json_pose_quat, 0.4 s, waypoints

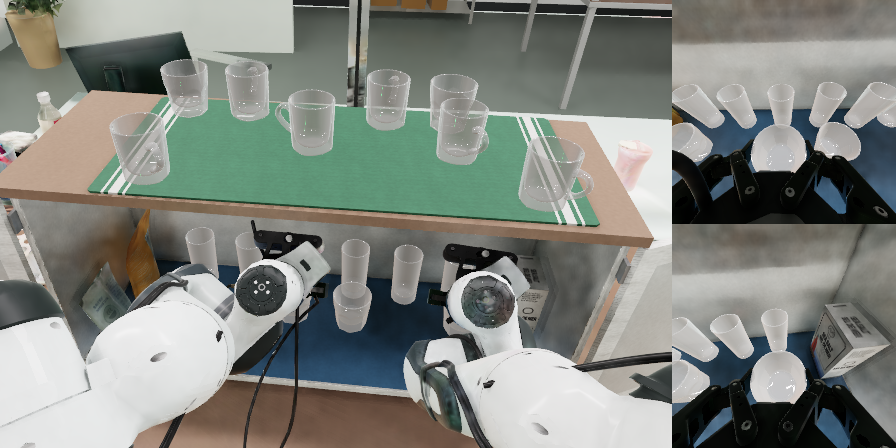R 578 -222 146, 71 -12 -70, -16 -99 1, 79. L 597 113 146, 72 -4 -69, -5 -100 0, 80. Camera -177 1 903, 79 3 -61, 6 -100 2
{"right": {"position": [0.578, -0.222, 0.146], "rotation": [0.034, 0.919, -0.073, 0.386], "gripper": 0.079}, "left": {"position": [0.597, 0.113, 0.146], "rotation": [0.010, 0.919, -0.024, 0.393], "gripper": 0.080}}

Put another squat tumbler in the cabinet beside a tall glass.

{"right": {"position": [0.607, -0.227, 0.123], "rotation": [0.034, 0.919, -0.073, 0.387], "gripper": 0.039}, "left": {"position": [0.625, 0.113, 0.123], "rotation": [0.010, 0.920, -0.023, 0.392], "gripper": 0.040}}
